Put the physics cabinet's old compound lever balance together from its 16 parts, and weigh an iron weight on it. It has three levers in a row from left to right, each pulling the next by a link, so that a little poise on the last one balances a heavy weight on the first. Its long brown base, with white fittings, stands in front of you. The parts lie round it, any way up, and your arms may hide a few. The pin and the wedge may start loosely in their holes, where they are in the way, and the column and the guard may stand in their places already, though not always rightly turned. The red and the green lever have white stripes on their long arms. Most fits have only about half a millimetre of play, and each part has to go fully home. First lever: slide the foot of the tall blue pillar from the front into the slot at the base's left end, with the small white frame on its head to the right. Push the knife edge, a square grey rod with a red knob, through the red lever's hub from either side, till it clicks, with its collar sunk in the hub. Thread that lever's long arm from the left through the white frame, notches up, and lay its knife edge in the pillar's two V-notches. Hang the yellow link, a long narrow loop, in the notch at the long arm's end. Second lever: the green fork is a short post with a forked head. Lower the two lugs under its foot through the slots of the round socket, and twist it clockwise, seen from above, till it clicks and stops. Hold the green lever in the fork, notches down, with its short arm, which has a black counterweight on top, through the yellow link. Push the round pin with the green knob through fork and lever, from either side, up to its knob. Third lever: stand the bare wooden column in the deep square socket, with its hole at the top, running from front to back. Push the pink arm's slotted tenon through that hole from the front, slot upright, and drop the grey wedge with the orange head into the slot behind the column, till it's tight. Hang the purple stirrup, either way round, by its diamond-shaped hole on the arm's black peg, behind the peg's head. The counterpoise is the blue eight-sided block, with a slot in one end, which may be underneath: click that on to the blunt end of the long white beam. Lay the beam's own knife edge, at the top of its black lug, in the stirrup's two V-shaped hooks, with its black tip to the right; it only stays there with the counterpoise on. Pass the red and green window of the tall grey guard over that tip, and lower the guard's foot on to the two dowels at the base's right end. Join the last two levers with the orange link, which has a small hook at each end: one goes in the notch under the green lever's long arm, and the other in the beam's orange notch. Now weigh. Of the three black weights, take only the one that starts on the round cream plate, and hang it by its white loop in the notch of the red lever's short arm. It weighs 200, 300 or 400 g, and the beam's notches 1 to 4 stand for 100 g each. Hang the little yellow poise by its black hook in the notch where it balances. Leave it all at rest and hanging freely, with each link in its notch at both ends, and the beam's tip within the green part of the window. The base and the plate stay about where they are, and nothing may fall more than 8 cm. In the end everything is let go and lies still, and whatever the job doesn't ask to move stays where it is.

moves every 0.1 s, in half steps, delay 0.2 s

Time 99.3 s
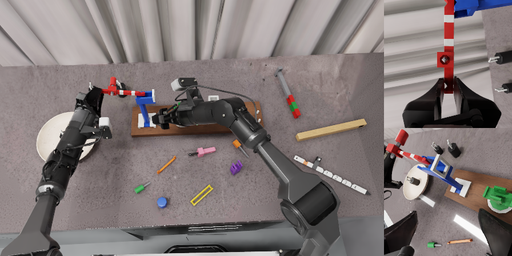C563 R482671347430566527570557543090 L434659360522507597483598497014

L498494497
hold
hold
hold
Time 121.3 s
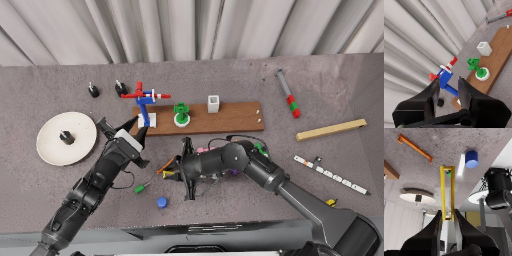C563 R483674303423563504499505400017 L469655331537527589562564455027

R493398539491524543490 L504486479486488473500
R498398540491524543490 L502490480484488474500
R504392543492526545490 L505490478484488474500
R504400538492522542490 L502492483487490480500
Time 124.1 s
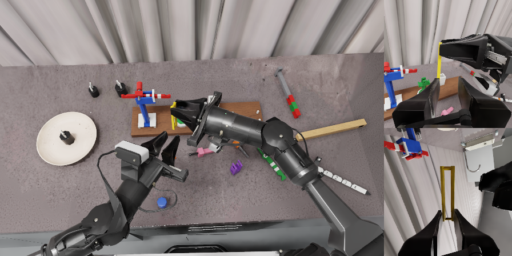C563 R488632329409508541458476413017 L492640315546521586589483457027

L486500508504492505500
L492500506
L497500502
hold
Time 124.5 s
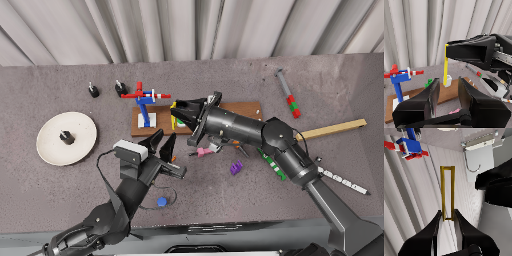C563 R488632329409508541458476413017 L489640317541520589591487461027

hold
hold
L506504513
L510506528500500503500
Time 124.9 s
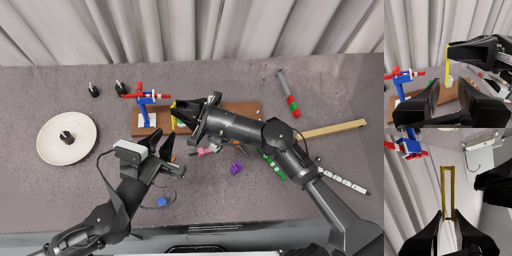C563 R488632329409508541458476412017 L489640317540520589591488461027

L511504524
L514500524
L513498523503504500500
L513498523
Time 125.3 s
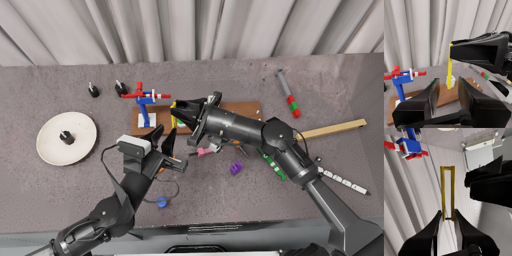C563 R488632329409508541458476412017 L490642321539521590592489463027

L510496515
L507494512503502500500
L506492513
L506492513
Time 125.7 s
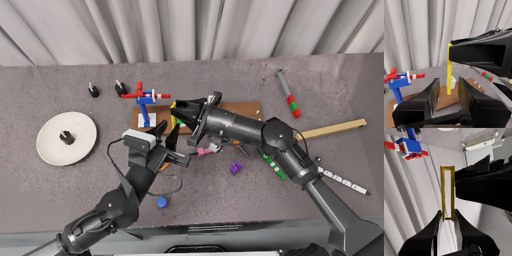C563 R488632329409508541458476412017 L491643324539521589592491462027

L507492515
L507492515
L503490510
L500490503
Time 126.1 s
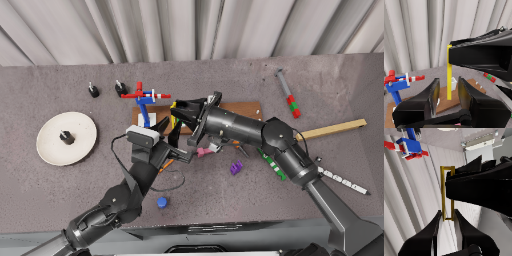C563 R488632329409508541458476412017 L493643327539521590592492462027

L499488498
L499488498
L499488498
L498488497
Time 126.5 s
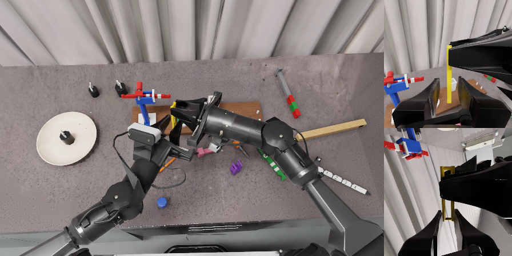C563 R488632329409508541458476412017 L493644328539521590592493462027

L498490497
L496492498
L496494498
L498494497
L498496497
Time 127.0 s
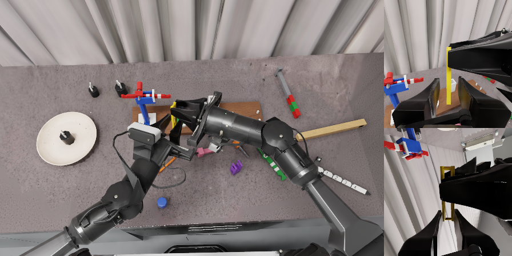C563 R488632329409508541458476412017 L493643328540521589592492461027

hold
hold
hold
hold
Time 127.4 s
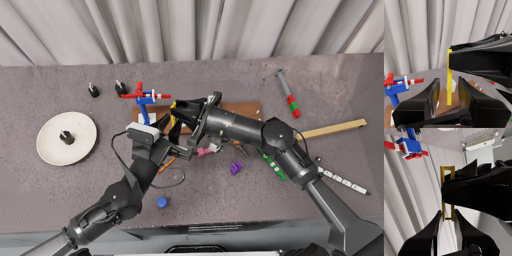C563 R488632329409508541458476412017 L493642328540520590592492461027

L500502500501500502473
L500500500501500502473
L500500500501500502486
L498502501501500502496
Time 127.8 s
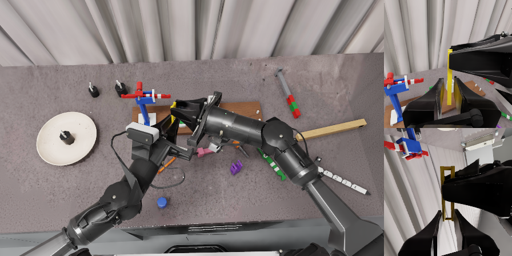C563 R488632329409508541458476412017 L493642328540520589592491461010

L498502501501500502495
L500502500501500502495
hold
hold
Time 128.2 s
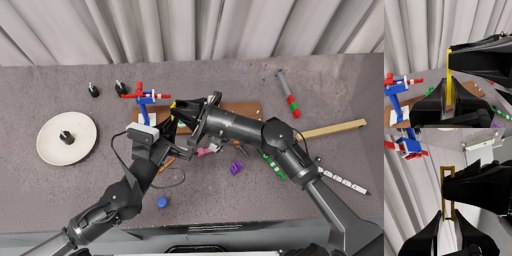C563 R488631329409508541458476412017 L493642328540520589592491461005

hold
hold
R500500500497500500514
R502500499497500500514
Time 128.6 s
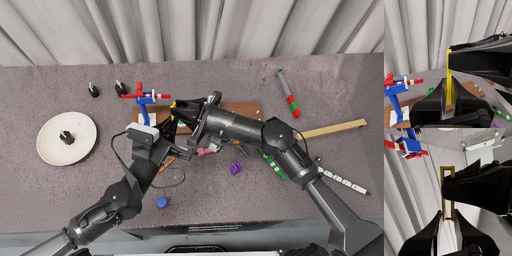C563 R488631329409508541458476412017 L493642328540520590592491461005

R500500500498500501511
hold
hold
hold
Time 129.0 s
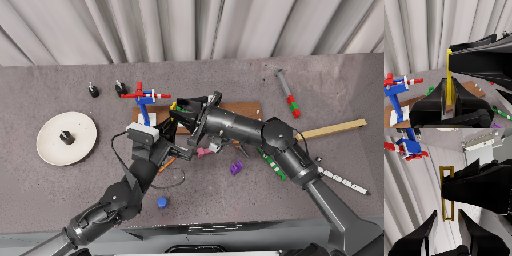C563 R488632329409509541458475413029 L493642328540520590592492461005

hold
hold
hold
hold
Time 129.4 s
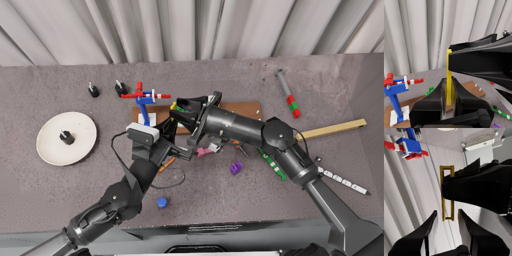C563 R488631329409508541458475413029 L493642328540520590592492461005

hold
R518502494
R530500486
R538498483
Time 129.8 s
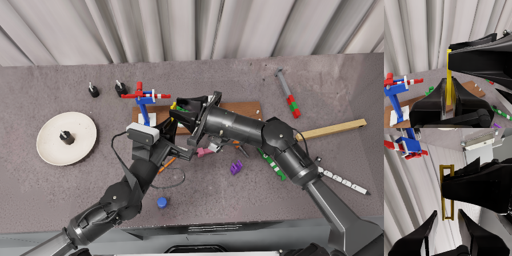C563 R488631329409508541458475413029 L493642328540520589592492461005

R528492483
R523492484
R520494487
R520496487
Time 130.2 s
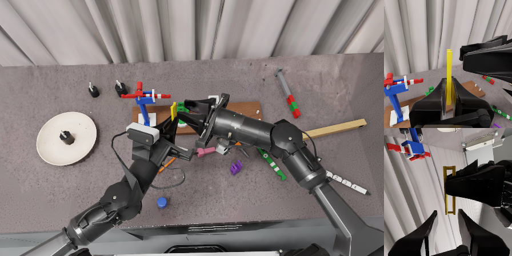C563 R493631328409508541458475413029 L493642328540520589592492461005

R520496487
R520498487
R518498488
R517498489
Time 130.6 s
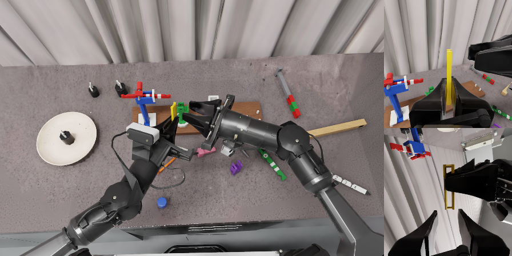C563 R496631327409508541458475413029 L493642328540520589592492461005

R511500491
R506502495
R502504496
R502502496
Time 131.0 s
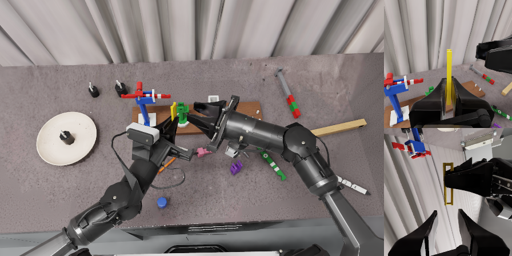C563 R498630325409507541458476413029 L493642328540520589592492461005

R503502498
R503502498
hold
hold
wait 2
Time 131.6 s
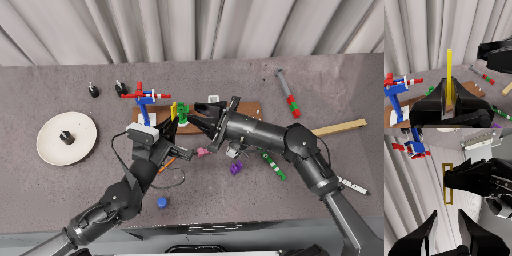C563 R499630325409508541458475413029 L493642328540520589592492461005

hold
R495496504508498497540 L477500500
R489490506515496493540 L454500500
R485484517530496489540 L440492489506500513495
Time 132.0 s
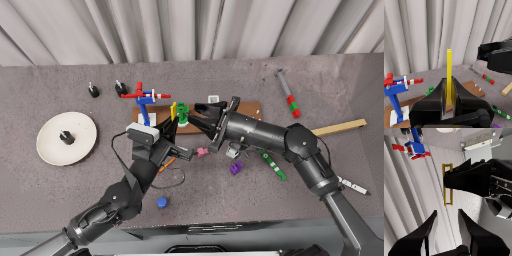C563 R499630325409508541458475413036 L493642328540520589592492461005

R484482528537494486527 L439484477511502527495
R480486536543494484515 L451482464514508537495
R478488540545494482505 L461486460515512542495
R479492545548496483500 L478494456514518543495
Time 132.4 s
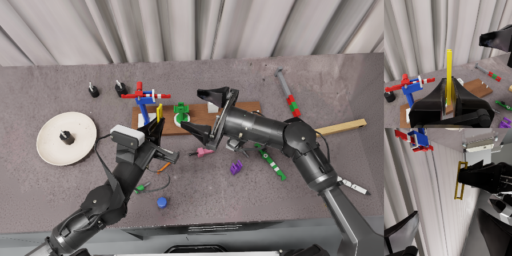C563 R497628327408507540460490409087 L483640325538519590592501461005

R480492546549496481500 L491500453514522540495
R484496548549496481500 L510500451516530536495
R484496548549496481500 L525498447516536530495
R486498550551496480500 L540488448522542521495
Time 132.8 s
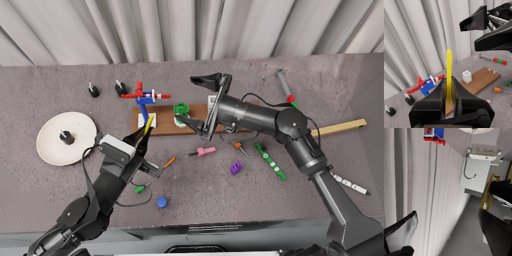C563 R494628334408507538464516408090 L477639318540521589586525455005

R486500550551496480500 L555476447527546512495
R487502551551498480500 L560456453533544497495
R489504550551498480500 L560442460539540485495
R490506551552498482500 L548426477542530472495
